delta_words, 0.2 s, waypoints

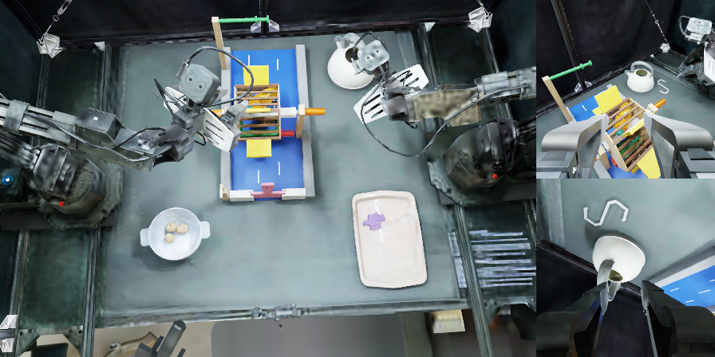R 231 811 472, -8 78 62, -84 29 -46, 29. L -72 689 387, 56 44 70, 79 -2 -62, 40. Camera 970, -1 95 32, 100 1 0

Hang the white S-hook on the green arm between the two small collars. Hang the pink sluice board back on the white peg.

R right 19 down 21 away 13 tipnear 2 cw 6 tipleft 3 close 1 L right 1 down 18 near 24 tipnear 2 ccw 6 tipleft 4 open 1
